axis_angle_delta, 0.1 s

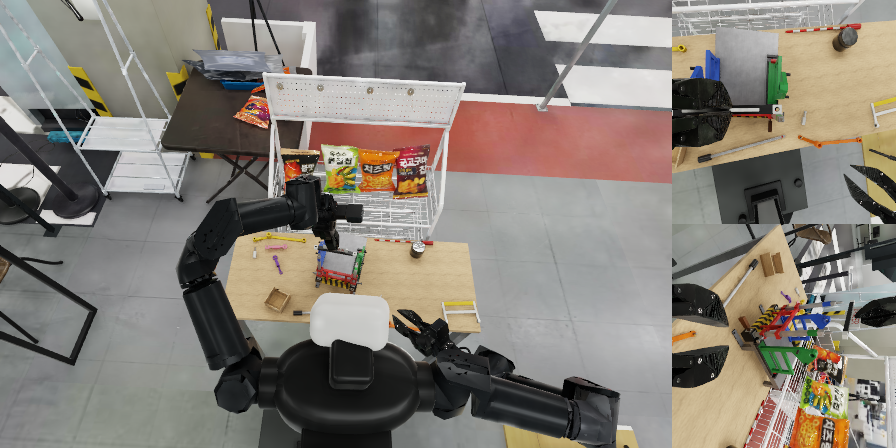R 267 -186 192, 69 58 -43, 64 -77 0, 23. L 450 24 312, -7 -26 -96, -98 17 2, 4. Camera -125 42 1408, 52 -1 -85, 2 -100 3

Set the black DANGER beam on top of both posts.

right position: 0.0 0.0 0.0; rotation: 0.28 -0.85 -0.45 0.1; gripper: 2.3
left position: -0.8 -0.5 -0.5; rotation: -0.23 0.04 -0.97 1.6; gripper: 0.0
